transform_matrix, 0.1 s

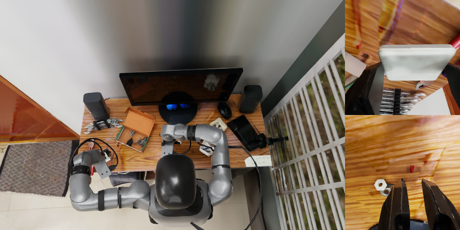R 246 29 44, -1 -1 -100, 19 98 -1, 17. L 193 343 61, 21 9 -97, -42 91 -1, 64. Camera -45 11 1092, 39 0 -92, -4 -100 -2
right matrix: -0.982 0.187 -0.007 0.246 0.187 0.982 -0.011 0.029 0.005 -0.012 -1.000 0.044; gripper: 0.017
left matrix: -0.882 -0.420 0.213 0.193 -0.410 0.907 0.093 0.343 -0.233 -0.005 -0.973 0.061; gripper: 0.064

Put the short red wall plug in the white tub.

right matrix: -0.981 0.193 -0.013 0.246 0.193 0.981 -0.002 0.030 0.012 -0.005 -1.000 0.039; gripper: 0.018
left matrix: -0.882 -0.421 0.214 0.193 -0.411 0.907 0.092 0.343 -0.232 -0.007 -0.973 0.061; gripper: 0.023
